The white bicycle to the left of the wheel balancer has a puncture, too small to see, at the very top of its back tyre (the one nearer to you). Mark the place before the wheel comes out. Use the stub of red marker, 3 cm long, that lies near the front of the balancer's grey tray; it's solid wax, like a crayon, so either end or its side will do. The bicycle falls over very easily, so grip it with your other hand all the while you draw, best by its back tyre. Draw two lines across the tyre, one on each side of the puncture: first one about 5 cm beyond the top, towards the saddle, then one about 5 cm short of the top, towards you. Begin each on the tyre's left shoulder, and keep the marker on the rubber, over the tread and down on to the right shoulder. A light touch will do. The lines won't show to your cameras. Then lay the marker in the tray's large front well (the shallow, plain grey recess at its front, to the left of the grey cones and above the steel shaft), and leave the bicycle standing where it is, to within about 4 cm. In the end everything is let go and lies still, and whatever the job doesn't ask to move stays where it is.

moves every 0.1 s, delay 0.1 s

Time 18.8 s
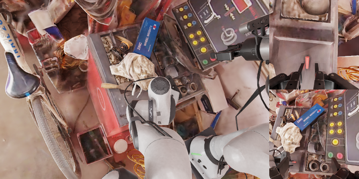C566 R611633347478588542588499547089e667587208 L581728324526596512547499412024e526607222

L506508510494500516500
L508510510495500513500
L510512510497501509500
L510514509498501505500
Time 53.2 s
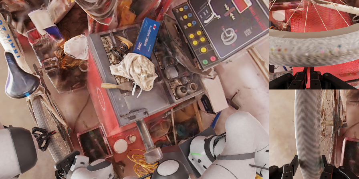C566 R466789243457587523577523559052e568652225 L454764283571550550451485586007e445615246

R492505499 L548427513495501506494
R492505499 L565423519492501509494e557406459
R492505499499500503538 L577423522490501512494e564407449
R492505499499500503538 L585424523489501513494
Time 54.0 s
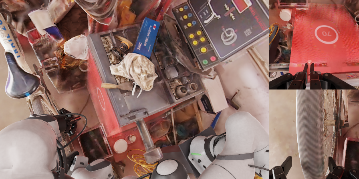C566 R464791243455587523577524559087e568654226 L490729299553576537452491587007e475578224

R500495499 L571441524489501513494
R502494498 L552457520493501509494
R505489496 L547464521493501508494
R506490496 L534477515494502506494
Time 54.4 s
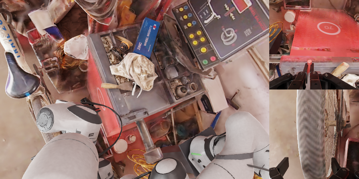C566 R463790243454586522576526559089e568655226 L510712305541586529452493587007e483571213

R514480494 L545482518492502508494
R515481494 L541488515494502506494
R524472492 L554489518493502507494
R524476492 L543495514494502506494
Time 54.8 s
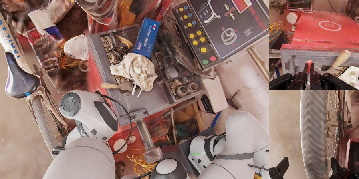C566 R463788242453585521576527559089e569653225 L520707309536590525452495587007e487570211

R534474490 L556502518492502509494
R543474487 L568510521490502511494
R547476487 L582515525488502512494
R549478487501501497500 L590519528487502513494e556545531
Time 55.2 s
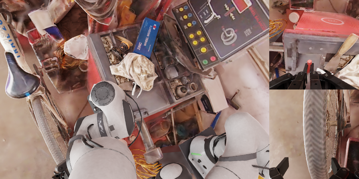C566 R469783239452585521575527560089e570646220 L543704314528594519451497587007e497575212

R543481490500502497500 L590524531487502515494e559555535
R537483494500502498500 L586528533487502516494
R528485498 L568541531489501515494
R522487501 L551553528491501514494
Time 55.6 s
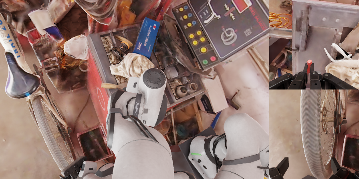C566 R475781236453586521575527560089e572642217 L570707320520597510451501587007e510587219

R518489502 L528562522493502512494
R516490501 L512564516494502510494
R516490500 L501557512495502508494
R516492501 L497547507496502507494
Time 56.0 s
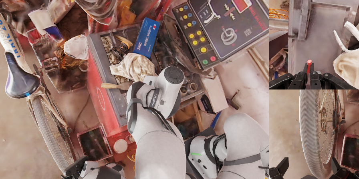C566 R476779236452585521575527560089e573640216 L578721324516598508451500587007e518599224

R515496503 L495536505496502505494
R513500505 L494529504496502504494
R508503506 L493523503496502504494
R503504505 L493520502496502503494
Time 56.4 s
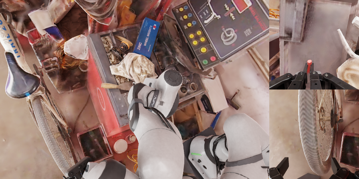C566 R480778236454586522577526558089e574637215 L578728325514599508451500587007e520606227

R499503502 L493517500496502503494
R497502500 L493514499496502503494
R496502499 L493513498496502503494
R496502499 L493512498496502503494
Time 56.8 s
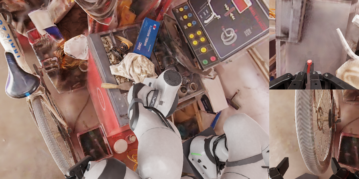C566 R480778237455586522577525559089e574637215 L578728326514599508451500587007e520607227

R497502499 L493513498496502503494
R497502499 L493512497496502503494
R497502499 L495508498497502502494
R497502500 L498504499
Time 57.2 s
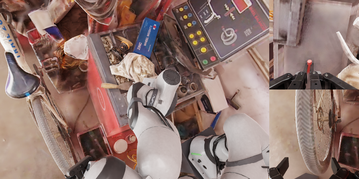C566 R480778236454586522577525559089e574637215 L577732325512599505452501588007e520609228

R497502500
R497502501 L501498499
R498502500 L501498499
R499502500 L500499498
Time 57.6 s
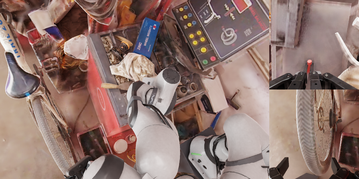C566 R479778237454586522577526559089e574637215 L577732325511599504453502588007e520610229

R500502500
L499499499
L499499499
L499499499
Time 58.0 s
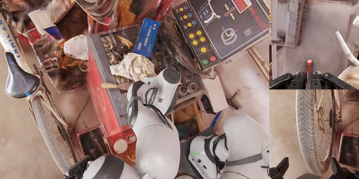C566 R479778237454586522576526559089e574638215 L577732325511599504453502588007e520610229

L498499499
L499499499
L499499499
L499499499
L499499499
L499499499
L499499499
L499499499
L499499499
L499499499500500500520
L499499499500500500520
L499499499500500500519
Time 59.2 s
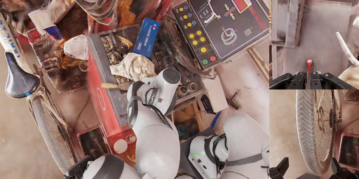C566 R479778236454586522576526559089e574638215 L577732325511599504453502588022e520610229

L500499500500500500509
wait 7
L499496500
L499492499
L498480499
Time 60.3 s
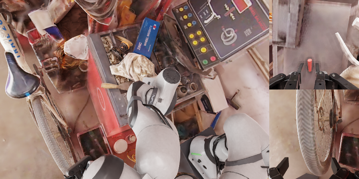C566 R479778237454586522576526559089e574638215 L577731325512599504453502588027e519608229

L496470498
L494462497
L493459495
L492463494
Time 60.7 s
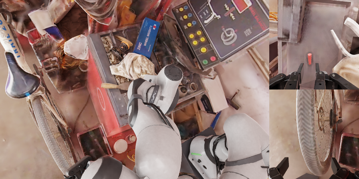C566 R479778236454586522576526559089e574638215 L576721326513599504453502588027e518604227

L493469493
L494478493
L495485494
L496492495
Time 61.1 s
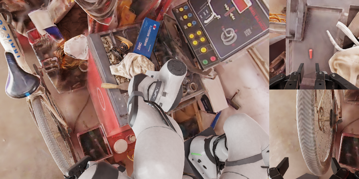C566 R479778236454586522576526559089e574638215 L575713325513599504453502588027e516599225

L497497497
L497499497
L498500498
L498499498
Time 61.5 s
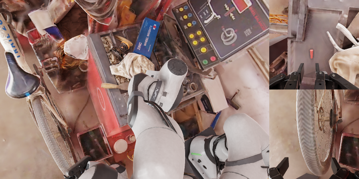C566 R479778236454586522576526559089e574638215 L575713324513599504453503588027e516598225

L499499499
hold
hold
hold
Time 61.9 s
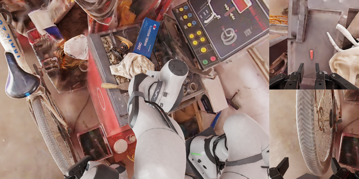C566 R479778237454586522576526559089e574638215 L575713324511599504454502589027e516598224

hold
hold
hold
hold
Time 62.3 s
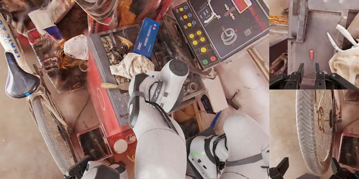C566 R479778237454586522576526559089e574638215 L575713324511599504453502588027e517598224

hold
hold
hold
hold
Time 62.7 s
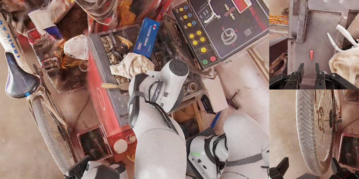C566 R479778237454586522576526559089e574638215 L575713324511599504453502588027e517598224

hold
hold
hold
hold
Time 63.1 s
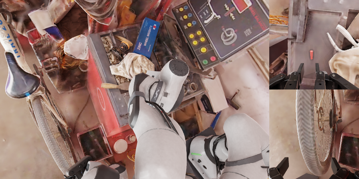C566 R479778237454586522576526559089e574638215 L575713324511599504453502588027e517598224

hold
hold
hold
hold
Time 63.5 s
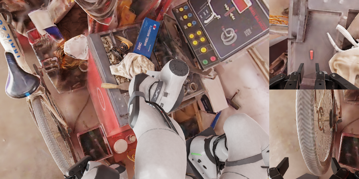C566 R479778237454586522576526559089e574638215 L575713324511599504453502588027e517598224

done
